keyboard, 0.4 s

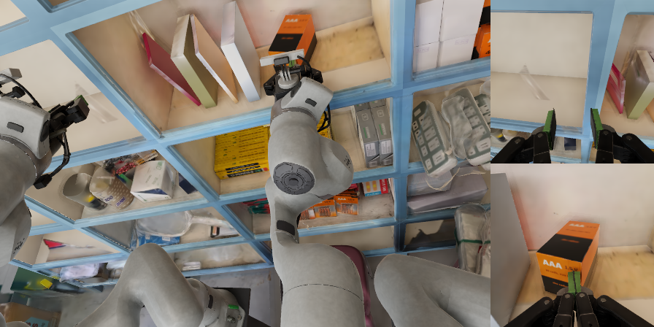R -86 568 629, 2 17 98, 100 1 -3, 0. L -496 379 465, -14 41 90, 99 0 15, 46. Camera 1006, -28 79 54, 94 33 0

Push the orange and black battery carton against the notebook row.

R> d14 f1 w7 L> x1
